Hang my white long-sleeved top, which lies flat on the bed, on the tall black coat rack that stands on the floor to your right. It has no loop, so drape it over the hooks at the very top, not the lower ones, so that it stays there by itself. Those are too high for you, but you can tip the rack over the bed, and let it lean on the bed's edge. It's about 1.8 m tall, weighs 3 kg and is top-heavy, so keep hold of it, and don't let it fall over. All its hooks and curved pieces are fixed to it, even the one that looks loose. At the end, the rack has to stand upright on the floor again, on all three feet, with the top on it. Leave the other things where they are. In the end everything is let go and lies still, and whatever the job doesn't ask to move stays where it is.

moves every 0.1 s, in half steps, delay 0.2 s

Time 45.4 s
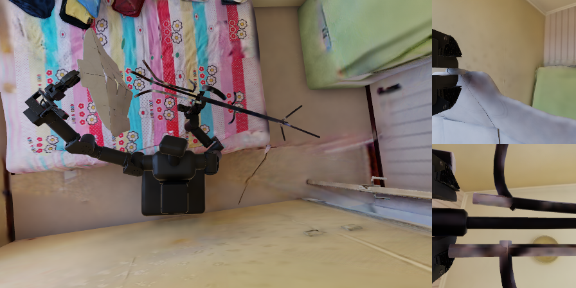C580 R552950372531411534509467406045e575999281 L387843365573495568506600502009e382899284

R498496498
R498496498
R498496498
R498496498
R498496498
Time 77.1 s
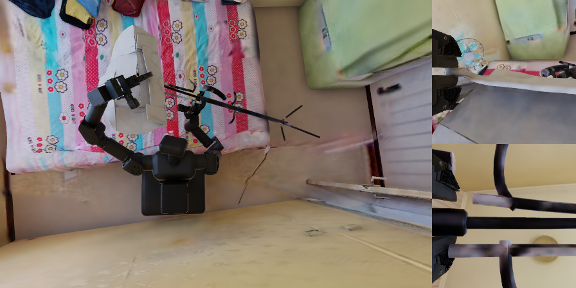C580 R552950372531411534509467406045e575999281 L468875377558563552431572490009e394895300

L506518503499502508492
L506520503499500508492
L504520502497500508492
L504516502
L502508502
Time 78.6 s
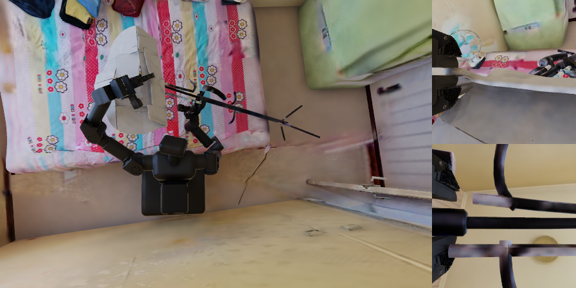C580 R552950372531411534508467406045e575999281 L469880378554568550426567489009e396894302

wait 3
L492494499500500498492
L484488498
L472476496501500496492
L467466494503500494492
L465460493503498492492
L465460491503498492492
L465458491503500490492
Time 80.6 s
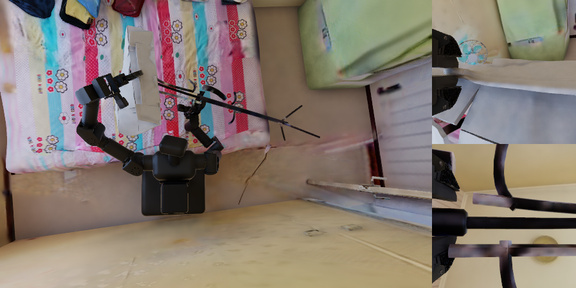C580 R552950372531411534509467406045e575999281 L455867376560561551434574490009e395892299

hold
hold
hold
hold
hold
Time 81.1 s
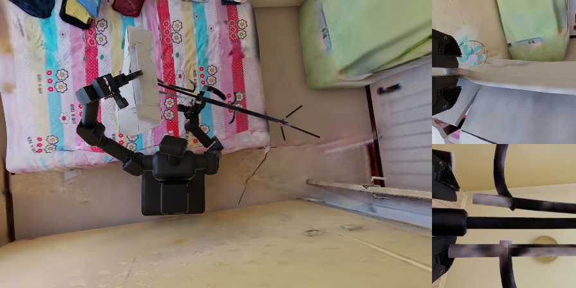C580 R552950372531411534509467406045e575999281 L456867376560561552434574490009e396891299

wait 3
L504502501499500504492
L510504501499500510492
L520508503498500518492
L526510503495500522492
L528510504495500524492
L526510505497500524492e542462503
L526510503497500524492e542462499
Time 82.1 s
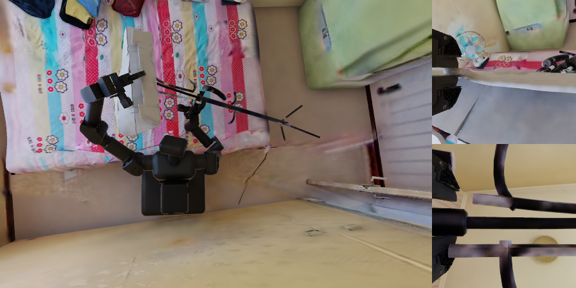C580 R552950372531411534508467406045e575999281 L459868376552569550425565488009e401888301

L524512503497500524492
L524516503497502524492
L524520503497500524492
L522522505495500524492e538472499
R498496498 L520522505495500522492e539472495
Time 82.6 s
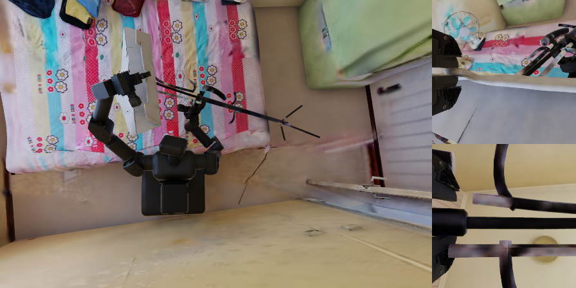C580 R552950372531411534508467406045e575999281 L464872377535580548412546487009e411880303

R496496498 L512516502498500514492
R496492498 L512514500498500512492
R496492498 L512514500498500512492
R496492498 L514514502498502514492
R496492498 L512514502496502512492e527480491
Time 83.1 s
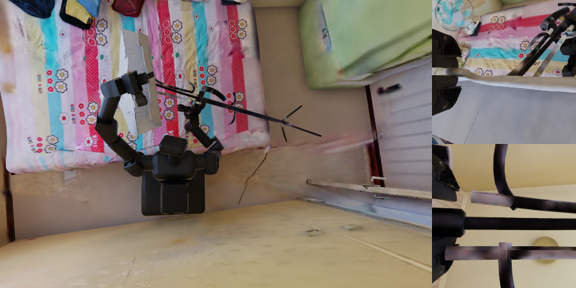C580 R552950372531411534508466406045e575999280 L467875378524585547407534486009e417876302

R496490498 L512514502497500510492e526478489
R496490498 L510514501498500512492
R498492498 L508510501499500508492
R496484498 L506504501
R496486498 L504500501
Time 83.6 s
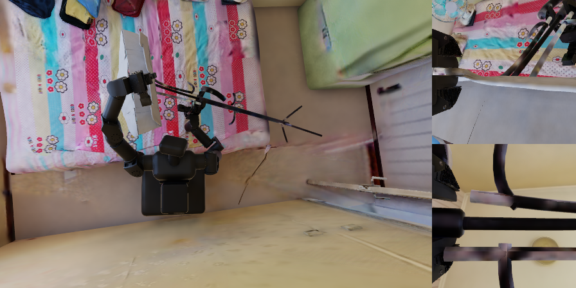C580 R552951372531411535508466406045e575999280 L468878378516588545404524486009e422873301

R496488498 L506502501
R496488498 L506502499
R496488498 L504502499
R496488498 L504502501
R496488498 L504502501
R496488498 L508506499501502496522
R496488498 L510508501501502492522
R496488498 L512512502501500490518
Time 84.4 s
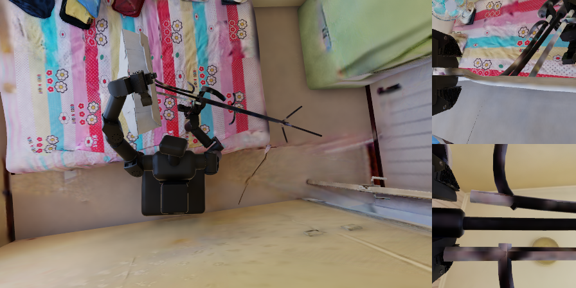C580 R552951372531411535508466406045e575999280 L469878378516588545404525486010e423872301

R496488498 L511512505501498490507
R496488498 L524516505502498486500e483490476
R496488498 L535522509502498482500e479492473
R496488498 L541522509503496478500
R498488498 L555522511503498474500
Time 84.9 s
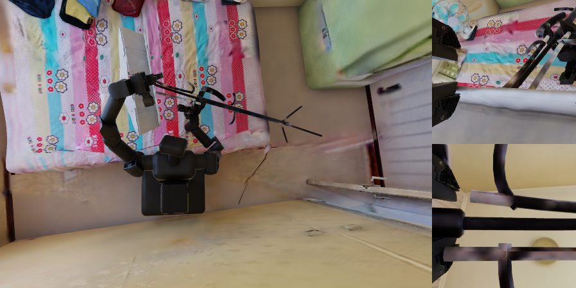C580 R552951372531411535508466406045e575999280 L477880378528584547408538488029e418872298

R498488498 L531516506500498486500
R498488498 L514494498502496484511
R498488498 L515474496506494472511
R498488498 L502458488506494470508
R498488498 L490448485506492470500
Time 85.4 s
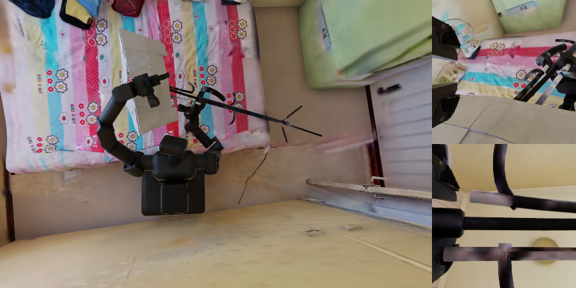C580 R552951372531411535508466406045e575999280 L488882379544575549418556487034e412873294

R498488498 L477436479506492469500
R498488498 L467436472508492469500e441530470
R498488498 L448440467508492471500e432542467
R498488498 L437446460508492473500
R498488498 L430458463507492477500
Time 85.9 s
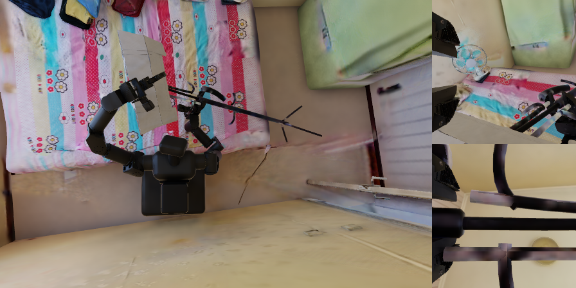C580 R552951372531411535508466406045e575999280 L483868374559558556438577486039e400877286

R498488498 L436466464506494483500
R498488498 L445476473504494486500
R498488498 L445480471504494488500e465544487
R498488498 L440482468504494488500e463550489
R498488498 L445484475504496488500
